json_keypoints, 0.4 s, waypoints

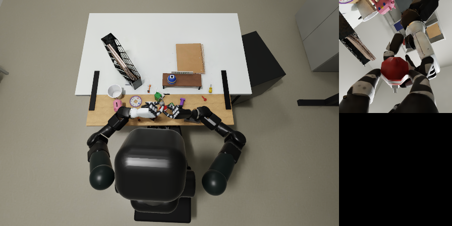R 362 -5 219, 31 95 6, -83 24 51, 42, tips 9 41 211, 15 96 203, -3 55 138, -25 64 135, -47 75 135. L 381 11 244, 54 -84 -9, -68 -50 54, 25, tips 8 53 191, 17 131 185, 25 88 133, 47 96 126, 69 107 120. Camera 31 -35 1120, 32 0 -95, 4 -100 1
{"right": {"points": [324.4, -118.4, 211.5, 387.8, -12.2, 203.5, 336.6, 2.7, 234.7], "thumb": [8.9, 41.2, 210.9], "index": [14.6, 95.6, 203.4], "middle": [-2.5, 54.6, 137.7], "ring": [-25.3, 63.6, 135.3], "little": [-47.3, 75.0, 135.5]}, "left": {"points": [315.8, 111.6, 254.5, 365.6, 0.2, 255.8, 396.1, 22.6, 231.3], "thumb": [7.5, 53.0, 191.2], "index": [16.5, 131.3, 184.9], "middle": [25.2, 88.3, 133.3], "ring": [47.0, 95.6, 126.1], "little": [68.8, 106.5, 120.3]}}

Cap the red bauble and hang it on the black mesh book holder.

{"right": {"points": [333.4, -118.3, 230.0, 382.6, -8.7, 238.1, 366.0, -3.8, 248.1], "thumb": [9.3, 40.0, 210.9], "index": [14.5, 95.2, 203.3]}, "left": {"points": [308.1, 106.8, 238.6, 362.3, -0.1, 227.0, 375.9, 9.8, 216.2], "thumb": [7.4, 52.8, 191.1]}}
